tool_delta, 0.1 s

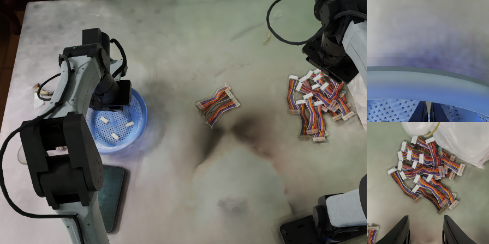R 221 671 357, 18 97 16, 69 0 -72, 31. L -262 848 372, 0 100 1, 100 0 -2, 6. Camera 864, -10 93 36, 99 11 0

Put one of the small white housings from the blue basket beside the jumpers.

R500500500500500500501 L500500480500499500497
